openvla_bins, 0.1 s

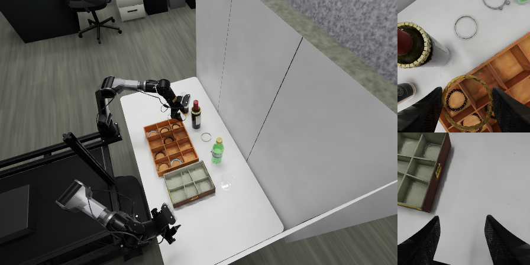R -103 366 870, 49 14 86, 59 68 -44, 50. L -97 -98 1187, 31 55 78, -21 84 -51, 55. Camera 1133, 0 -55 -83

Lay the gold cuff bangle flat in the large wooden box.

128 128 128 128 128 128 129 127 133 132 128 126 130 129
